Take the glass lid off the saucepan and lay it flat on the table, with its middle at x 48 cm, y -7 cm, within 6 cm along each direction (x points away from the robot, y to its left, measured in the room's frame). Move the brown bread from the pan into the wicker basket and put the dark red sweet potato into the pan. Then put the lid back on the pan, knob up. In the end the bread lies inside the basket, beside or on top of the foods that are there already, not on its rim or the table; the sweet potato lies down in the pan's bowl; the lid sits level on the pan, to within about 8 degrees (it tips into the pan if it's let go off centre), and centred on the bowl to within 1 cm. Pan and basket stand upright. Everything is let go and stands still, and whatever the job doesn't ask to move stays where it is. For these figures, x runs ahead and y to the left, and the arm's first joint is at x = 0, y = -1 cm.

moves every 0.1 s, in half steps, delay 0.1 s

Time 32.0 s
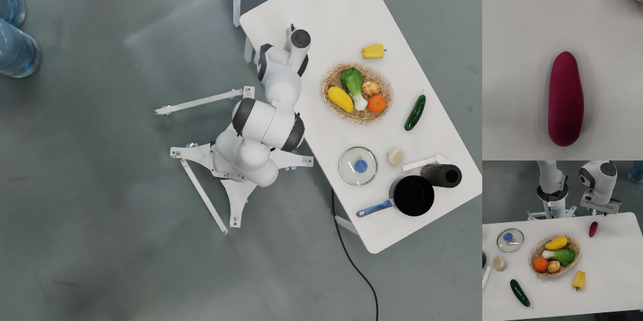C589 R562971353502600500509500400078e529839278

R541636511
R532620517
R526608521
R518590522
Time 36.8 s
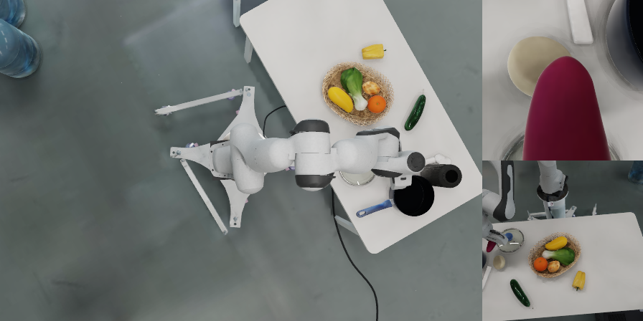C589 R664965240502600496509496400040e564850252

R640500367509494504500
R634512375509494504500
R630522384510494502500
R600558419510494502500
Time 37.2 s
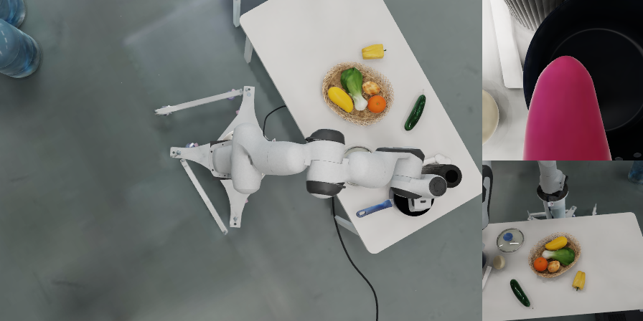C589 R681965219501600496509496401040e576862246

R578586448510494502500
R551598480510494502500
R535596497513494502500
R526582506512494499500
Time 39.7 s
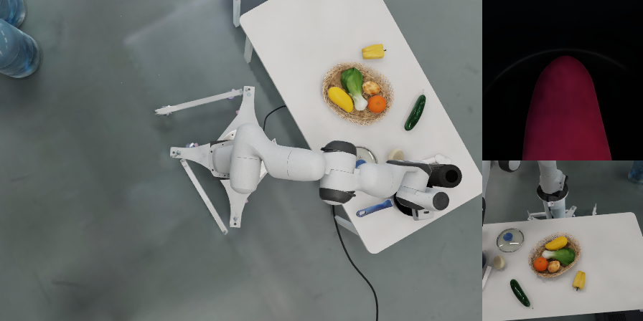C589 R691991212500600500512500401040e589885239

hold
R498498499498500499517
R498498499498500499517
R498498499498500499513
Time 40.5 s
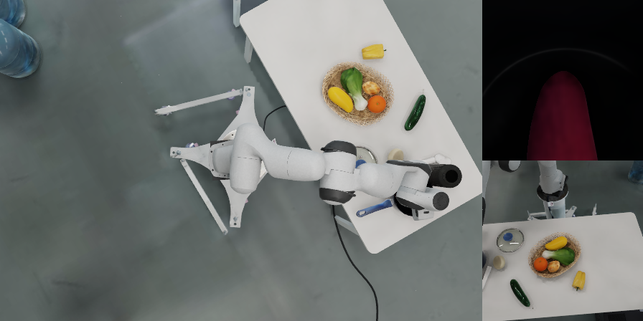C589 R691991212500600500512500401056e589885239

hold
R499482502
R499464502
R499430502
R495404502
R475386510501500503522
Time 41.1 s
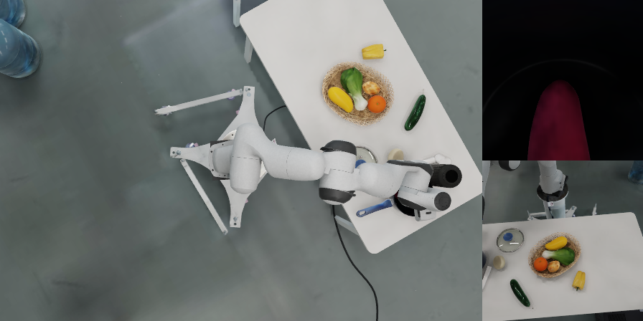C589 R693985212502600500512499401056e588882240

R455380521502500505522
R409412543502500505513
R369444562499500506500
R333478576499500506500
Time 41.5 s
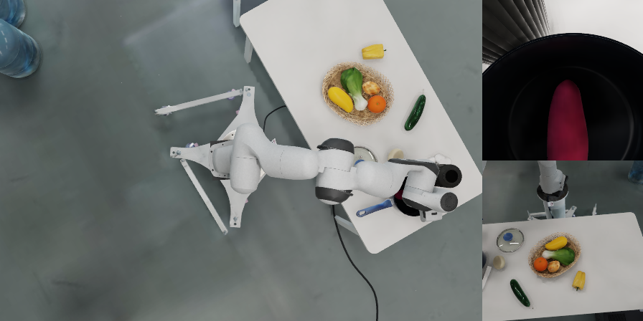C589 R688970215502600501512501401077e581870242

R316498585
R306504587
R304500587
R309496585
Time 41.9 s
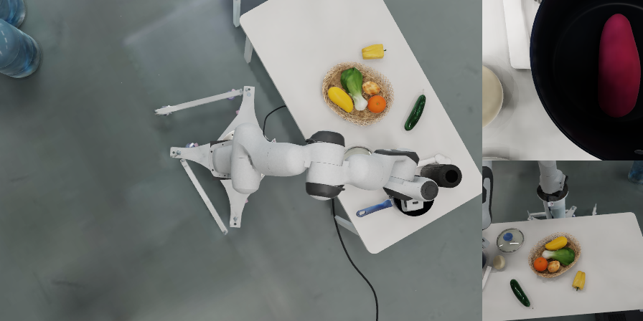C589 R666971227499600502513502401077e569855247

R316492581
R338490572
R357490563
R391490548
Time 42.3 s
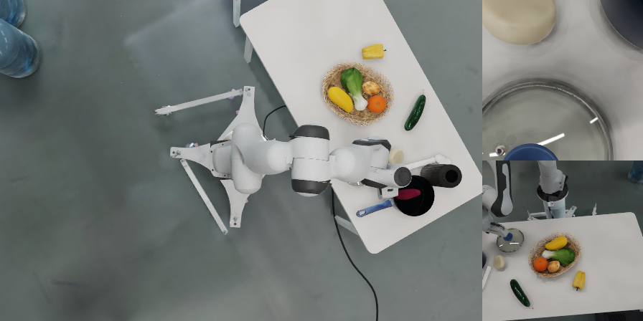C589 R643972238499600501513502401077e557845250

R417490536
R450490521
R473492511
R486492507
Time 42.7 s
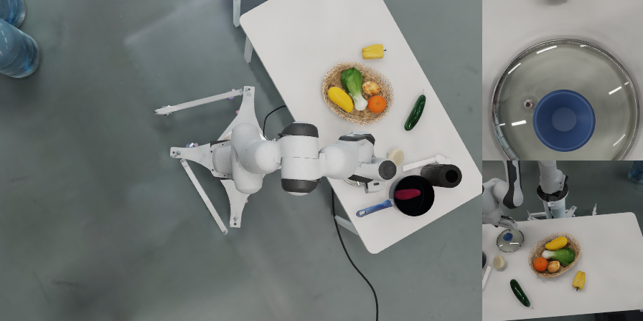C589 R634971242499600502513502401077e550841251

R493494506
R496496505
R497496505
R497496505
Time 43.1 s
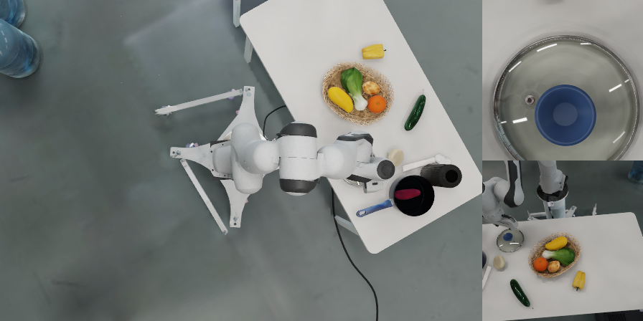C589 R633971242499600501512501401077e549840251

R497498505
R498498504
hold
hold
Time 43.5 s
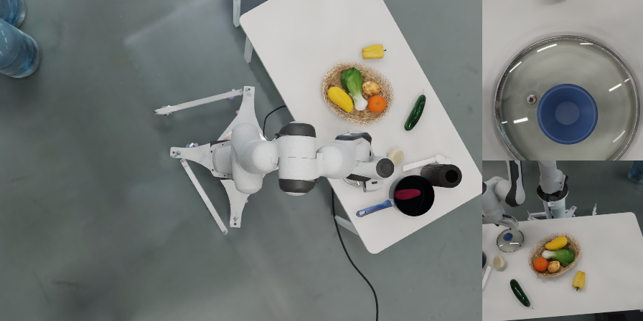C589 R633970243500600500512500401077e549840251

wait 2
R512526499
R522550501
R528574502
R535592501
R533594500
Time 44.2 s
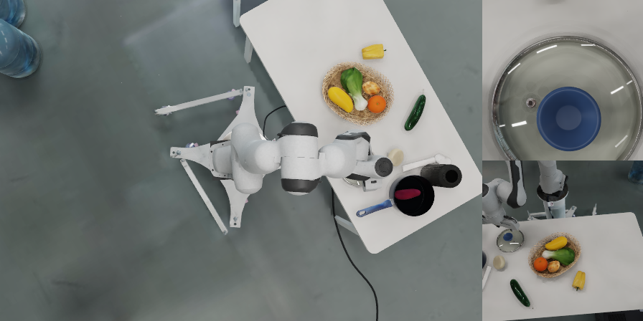C589 R633975243501600499513499401077e552842251

R534588498
R530580497
R527574495
R525564494
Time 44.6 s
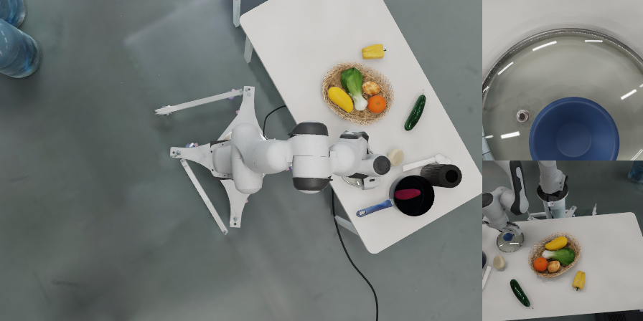C589 R635985244500600499513499401077e560847252

R523556493
R520550494
R520544494
R519536493
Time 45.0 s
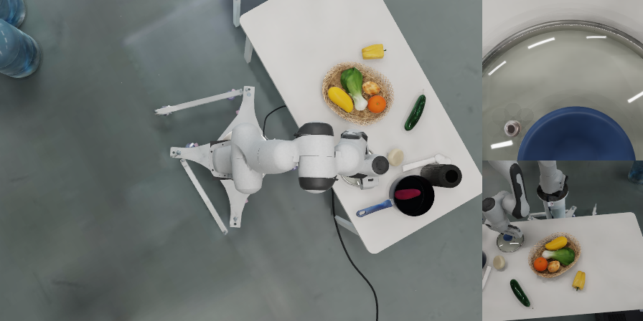C589 R635991244500600499512499401077e565850252

R519528493
R519522493
R518518495
R518518495503500499494
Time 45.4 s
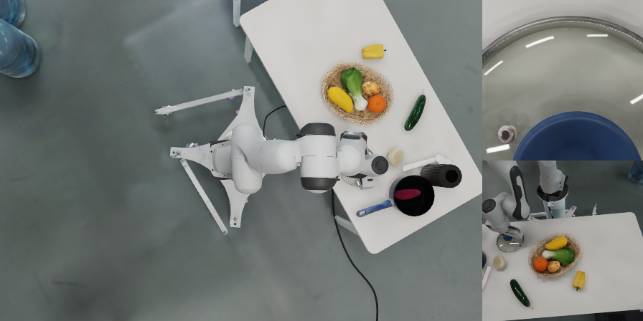C589 R636992244500600499511499401077e566852252

R515518496502500501494
R511514496502498501489
R505510498502498501489
R503502499500500500489
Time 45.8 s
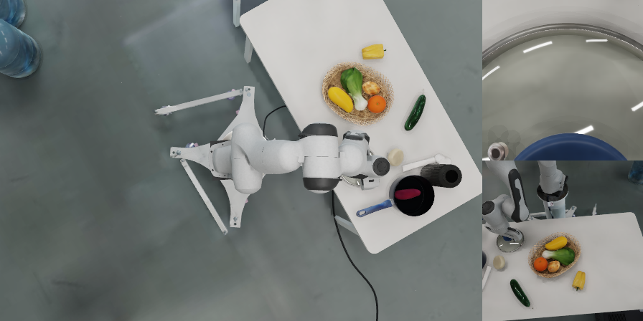C589 R638994243500600500512500401058e568853251

R498498499500500500489
R497498501500500500494
R497498501500500500494
R496498500500500500494
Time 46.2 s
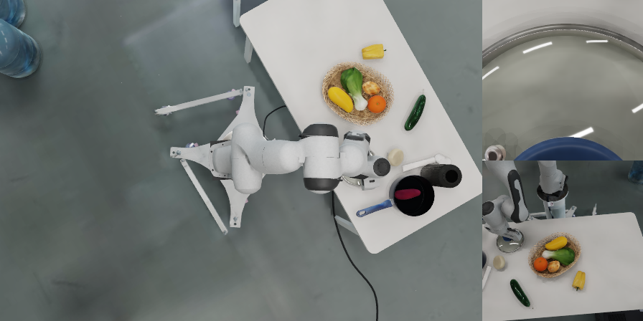C589 R638994243500600500512500401058e569854251

R496498500500500500504
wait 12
R497478501
R497456501
R500416500
R504376500
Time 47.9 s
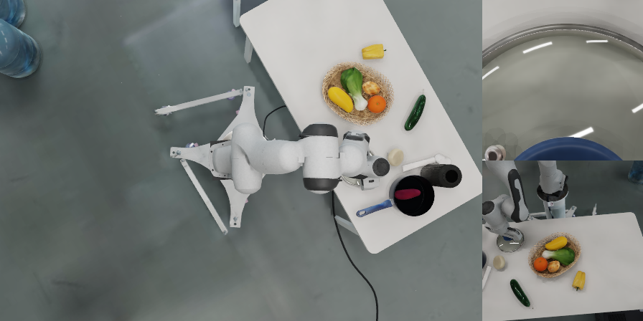C589 R637993243500600500512500401058e566851251

R512340494
R519318489
R546338469
R577364450
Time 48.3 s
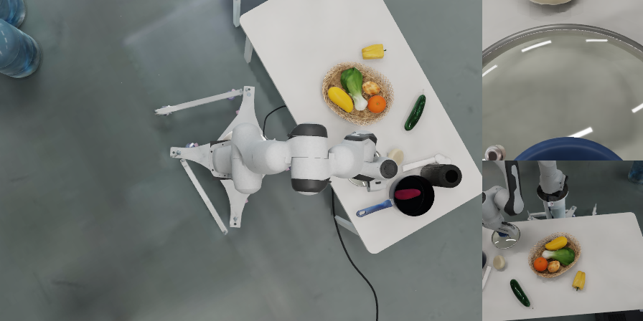C589 R640973242501600502512502401058e557845250

R610416430
R636458414
R651490405494498504500
R662510402496498505500
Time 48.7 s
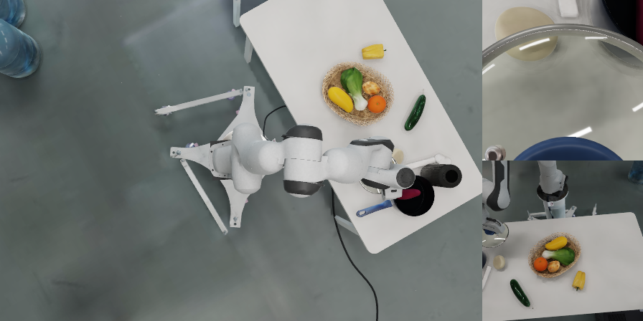C589 R654961233503600502512502401058e556845248

R668518402496500505500
R673518405
R665514414
R654510422
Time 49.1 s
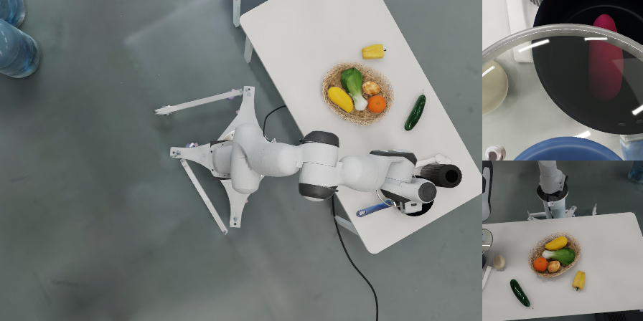C589 R673963220502600501511501401058e570855244

R627506438
R604502454
R574498471
R550494484
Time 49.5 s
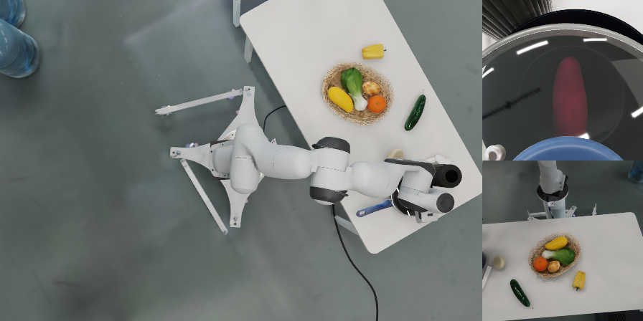C589 R686965212501600501511500401058e579866241

R535492492
R525488494
R520488494
R518488495
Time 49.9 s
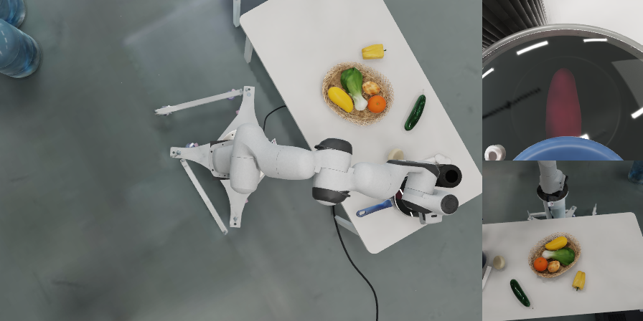C589 R688965212501600501512501401058e581869240

R518488495
R516490494
R511494496
R506496496
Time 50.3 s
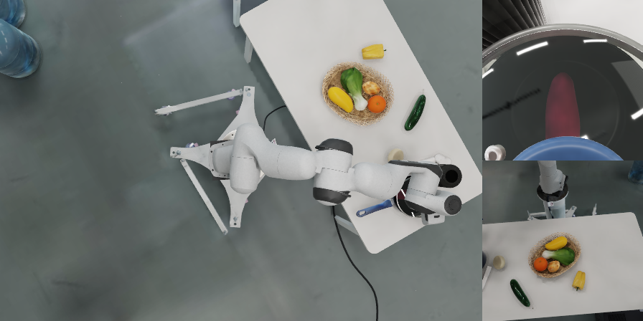C589 R690964211500600501512501401058e582870240

hold
hold
hold
R496500500
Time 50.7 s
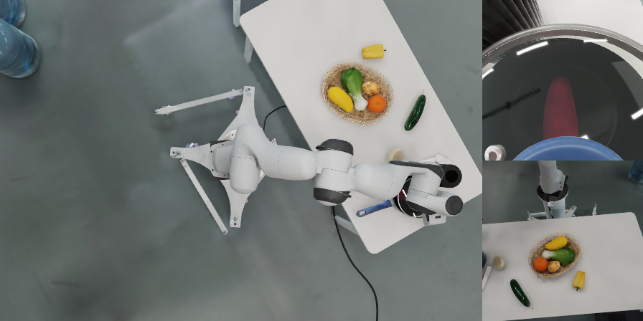C589 R691964211500600501511501401058e582871240

R496500500
R496500500
R496500500
R496500500
R496500500
R496500500
R496500500
R496500500
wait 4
R499496502
R502512505
R504526506
R506538507
R507548508
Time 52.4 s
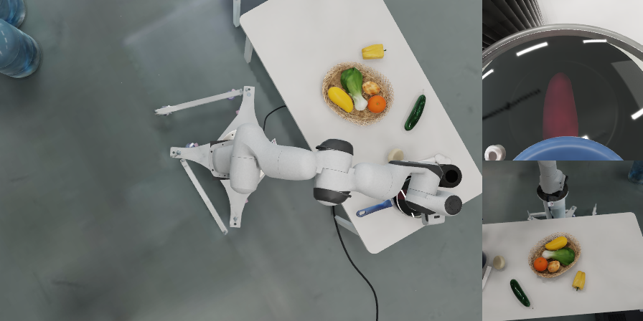C589 R690966211500600500511500401058e582871240

R512548508
R513546506
R514540504
R514534504
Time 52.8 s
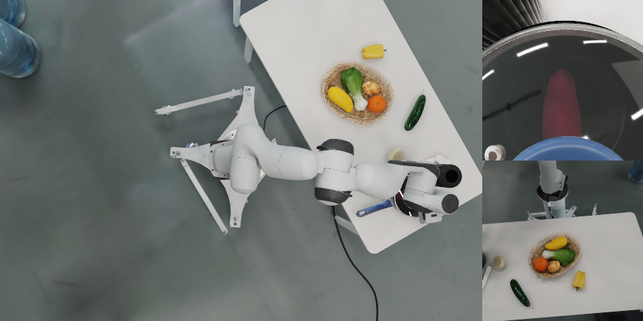C589 R689971211499600500511500401058e583873240

R514526504
R514518504
R514514504
R514510504
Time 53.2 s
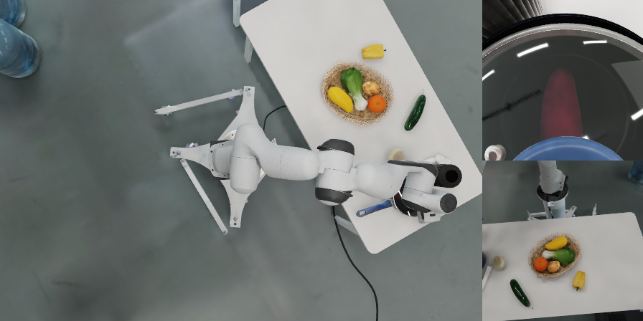C589 R689973211499600500512500401058e584874240

R514510504
R512510503
R510508502
R511508501
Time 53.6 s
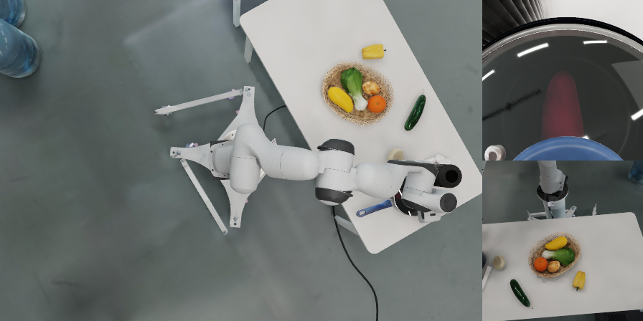C589 R690973212500600500512500401058e584874240

R509508500
R507508499
R507508499
R505508498
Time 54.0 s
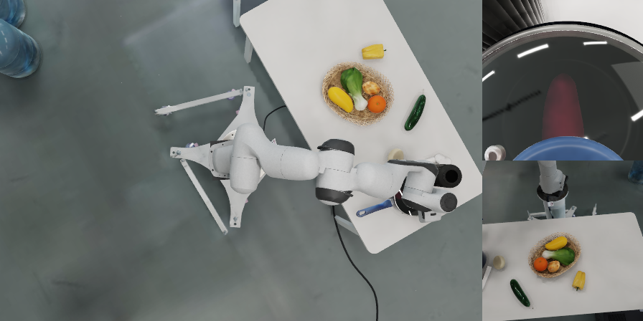C589 R691974212501600500512500401058e584875240

R503508499
R501506498
R500506500
R498504499
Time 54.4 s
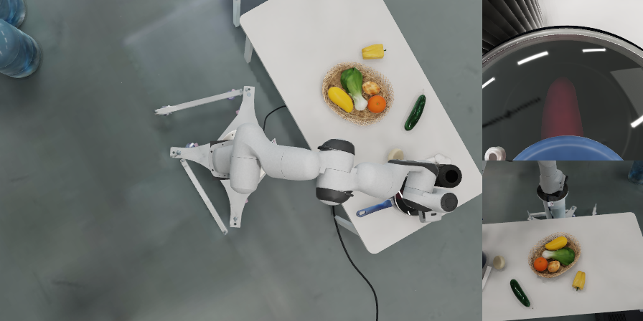C589 R691974212501600500511500401058e585876240

R498504499
R498504499
R498500499
R500494500
R503490499
R504486500
R504486500
R503486499
R500490500
R498494499
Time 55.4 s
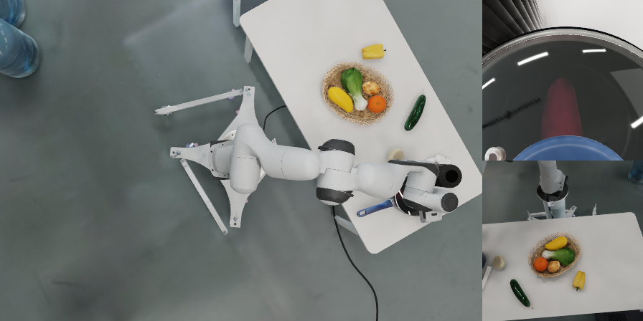C589 R692974212501600500511499401058e585876240

R498498499
R498502499
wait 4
R498500499502498496500
R498498499503498493500
R498498499502498490500
R497498501503498488500
R493500501503498493500
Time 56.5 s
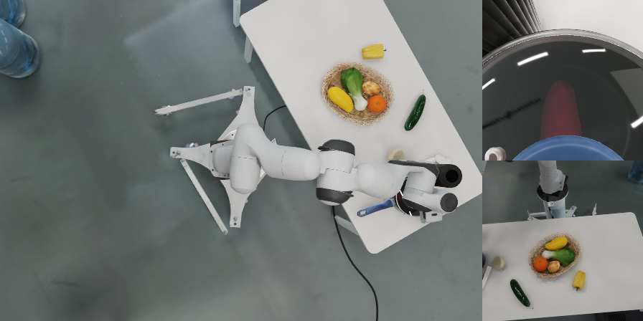C589 R693974211504600499511499401058e585876240

R489502504503498495500
R487502505
R487502505
R484502506
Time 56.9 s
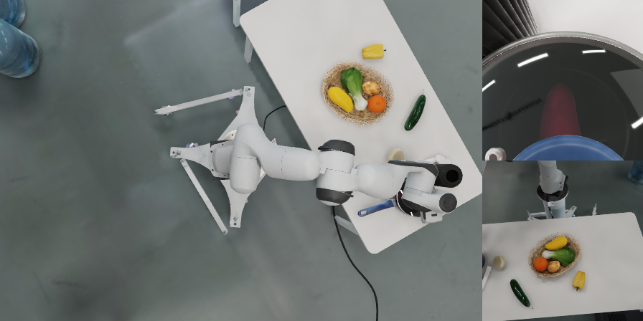C589 R694974211505600499511499401058e585876240

R484502506
R484502506
R484502506
R484502506
R484502506
R480504506
R477504507
R472504507
R468504507
R464504510
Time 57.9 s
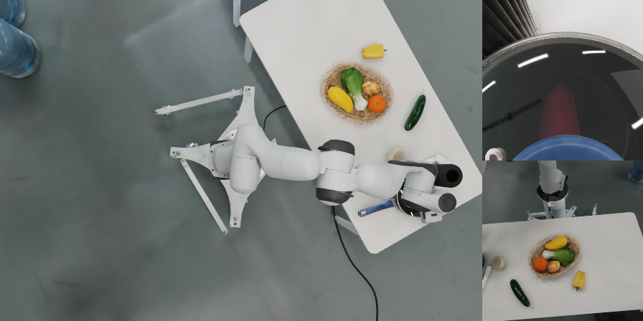C589 R694974211507600499510498401058e585876240

R460504510
R460504510505496503500
R460504510505496503500
R460504510505496504500
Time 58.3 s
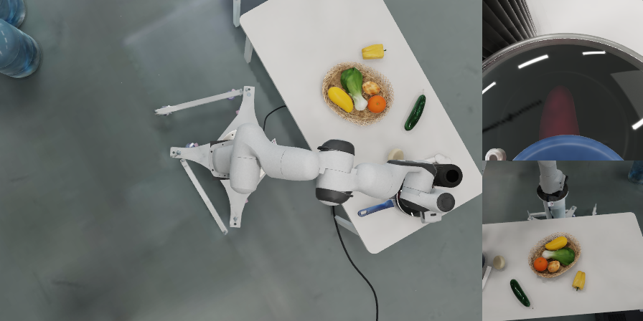C589 R694974211508600499510498401058e584875240

R461504508505496504500
R461506508505496504500
R461506508505496504500
R461506508505496504500
R461506508505496504500
R458504509505496504500
R455504510504496506500
R451504510506496507500
R449504509506496507500
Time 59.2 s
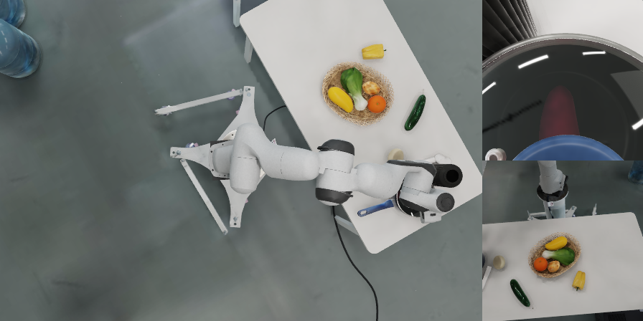C589 R693974211508600499510498401058e584875240

R448504511506496507500
R447504510504496506500
R447504510503496508500
R447504510503496508500
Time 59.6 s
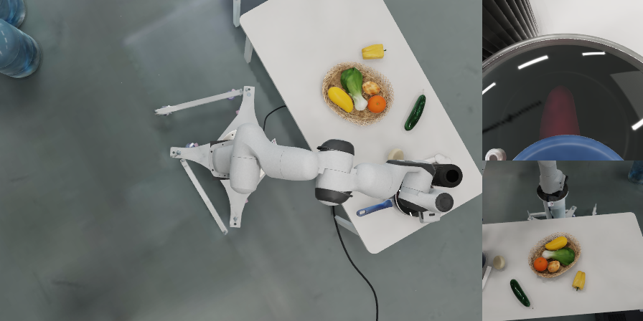C589 R692974211508600499510498401058e584874240

R449504509503496508500
R453504511504496506500
R454504509504496506500
R455504510504496506500
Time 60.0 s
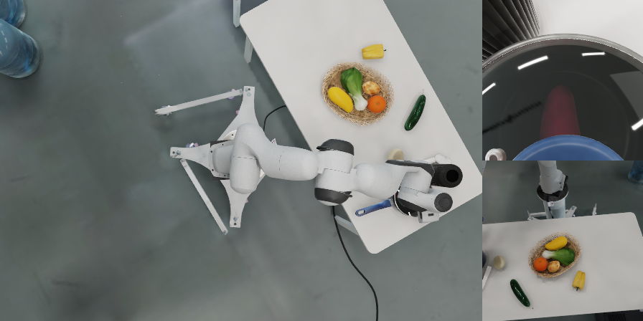C589 R691974211507600499510498401058e583873240

R458504509504496506500
R458504509504496506500
R458504509504496506500
R458504509504496506500
R468502507504496506500
R476502504504496506500
R485500504503498504500
R495500502501498503500
R495500502501498503520
R495500502501498503520
R495498502501498503516
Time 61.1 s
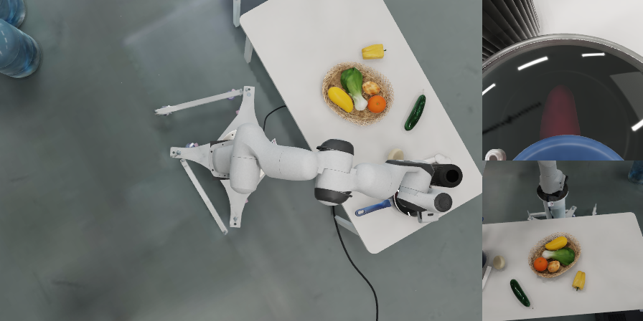C589 R691975212507600499510499401079e583873240

R496492500
R497488501
R497488501
R495490502
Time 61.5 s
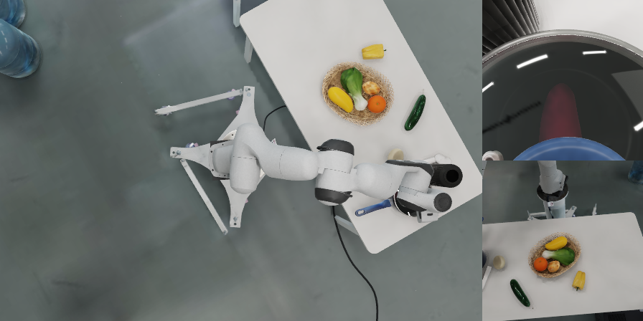C589 R691975212507600499510499401076e584873240

R495492502
R493472501
R493454501
R483418499
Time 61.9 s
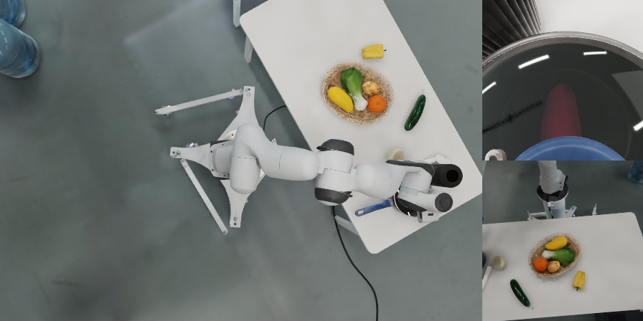C589 R691973212506600500511499401076e583872240

R470392497501500503500
R449382496501500507500
R428384493499502511500
R426408494499500511500
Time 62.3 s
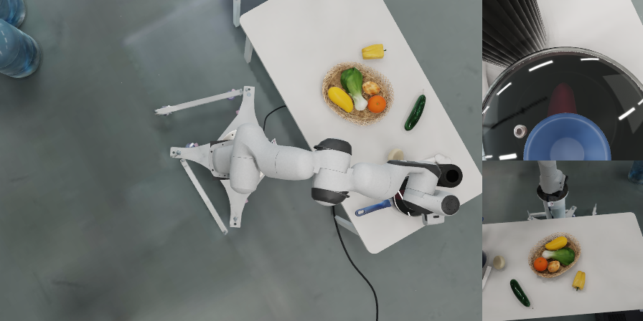C589 R689957211504600501510501401076e578865240

R427434494498500510500
R444466498497500507500
R459490498496500505500
R471504500494500504500
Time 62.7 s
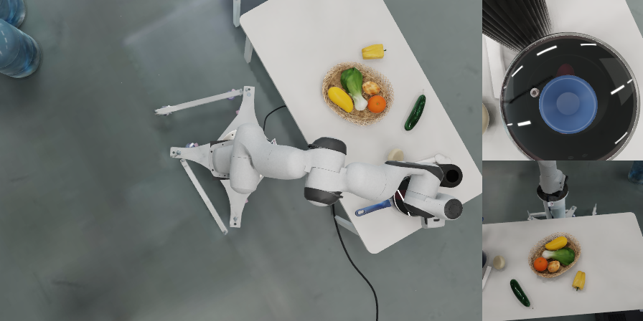C589 R683948211501600503510502401076e573859241

R477508498494498504500
R481506498495498502500
R484504497495500502500
R487500498
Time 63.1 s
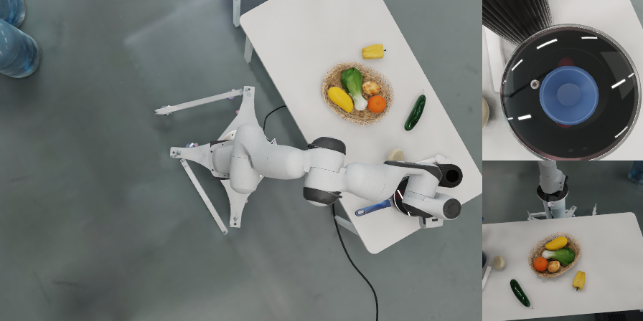C589 R681949211500600502510502401076e572858241

R491498500
R496498500
hold
hold
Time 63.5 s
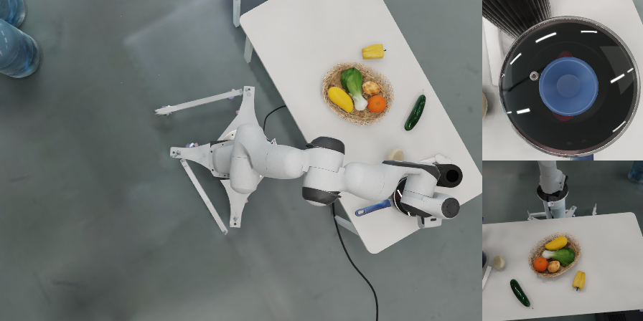C589 R679949211499600501511501401076e571857241

hold
R504502500
hold
hold
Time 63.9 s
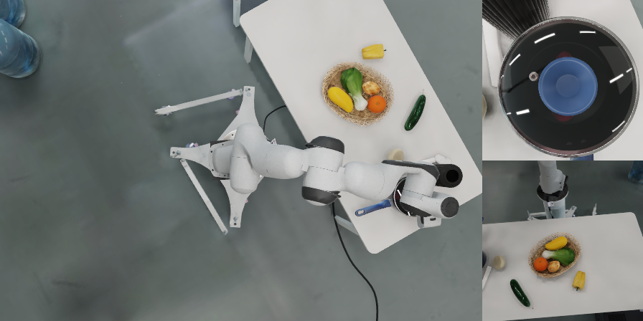C589 R679949211500600500510500400076e571857241

hold
hold
hold
hold
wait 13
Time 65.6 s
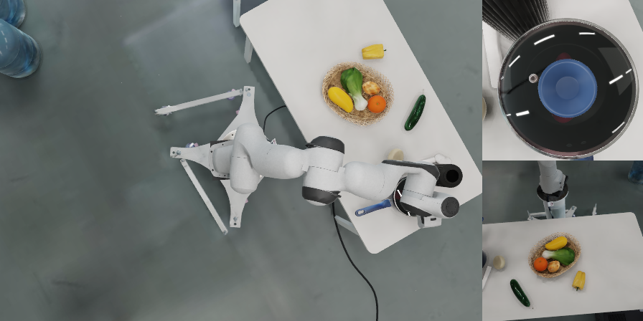C589 R680949211500600500510500400076e571857241

hold
hold
hold
hold
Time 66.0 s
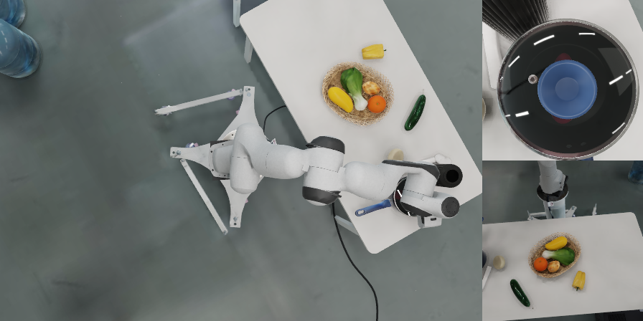C589 R680949211500600500510500400076e571857241

done
